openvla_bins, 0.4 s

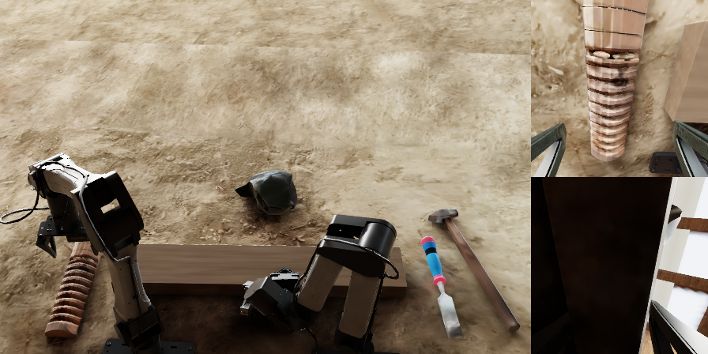R 48 254 1595, 2 -29 96, -4 -96 -29, 56. L -449 174 1560, 1 77 64, 100 -5 4, 95. Camera 1266, 0 -76 -65

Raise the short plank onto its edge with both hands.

128 128 126 128 129 128 37 148 99 118 128 85 91 247
